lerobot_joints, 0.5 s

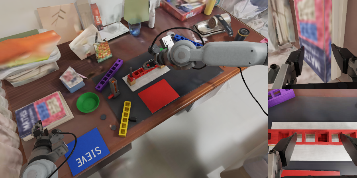R joints -134 -73 94 72 149 -26 44, 725 -15 101, 57 8 -82, 14 -99 0, 75. L joints 37 -16 -6 -85 14 5 33, 643 565 79, 84 10 -54, -54 -4 -84, 46. Camera 231 308 814, 47 -22 -86, -44 -90 -1
{"right_j1.pos": -133.7, "right_j2.pos": -72.9, "right_j3.pos": 93.6, "right_j4.pos": 72.3, "right_j5.pos": 148.5, "right_j6.pos": -26.0, "right_j7.pos": 44.2, "right_grip.pos": 75, "left_j1.pos": 36.6, "left_j2.pos": -15.7, "left_j3.pos": -6.0, "left_j4.pos": -84.6, "left_j5.pos": 13.9, "left_j6.pos": 4.8, "left_j7.pos": 32.6, "left_grip.pos": 46}

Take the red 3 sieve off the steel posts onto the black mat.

{"right_j1.pos": -136.5, "right_j2.pos": -73.8, "right_j3.pos": 93.9, "right_j4.pos": 70.4, "right_j5.pos": 146.4, "right_j6.pos": -25.4, "right_j7.pos": 43.2, "right_grip.pos": 74, "left_j1.pos": 36.6, "left_j2.pos": -15.7, "left_j3.pos": -6.0, "left_j4.pos": -84.6, "left_j5.pos": 13.9, "left_j6.pos": 4.8, "left_j7.pos": 32.6, "left_grip.pos": 46}
